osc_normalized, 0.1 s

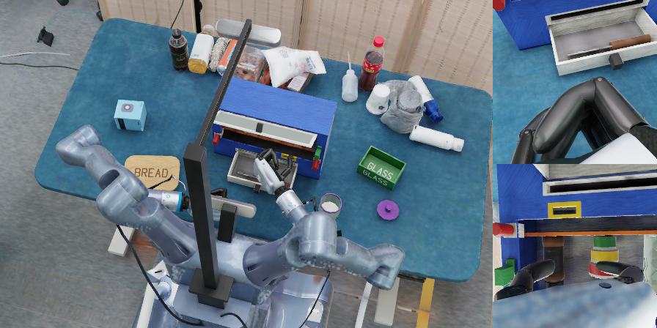R 379 -60 163, 94 -18 -30, 19 98 1, 50, tips -4 90 126, -15 130 148, -20 78 90, -37 80 83, -54 81 72. L 246 80 69, 72 -15 -68, -25 -97 -5, 25, tips -1 96 120, 19 117 149, 19 79 82, 36 83 73, 54 83 67. Camera -562 -215 1787, 47 13 -87, 26 -96 0

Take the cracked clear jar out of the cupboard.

[0.039, 0.164, 0.019, 0.006, -0.030, 0.084, -0.09, 0.000, 0.000, 0.000, 0.000, 0.000, 0.000, 0.000, 0.000, 0.000, 0.000, 0.000, 0.000, 0.000, 0.000, 0.000, 0.000, 0.000, 0.000, 0.000, 0.000, 0.000, 0.45, 0.000, 0.000, 0.000, 0.000, 0.000, 0.000, 0.000, 0.000, 0.000, 0.000, 0.000, 0.000, 0.000, 0.000, 0.000]
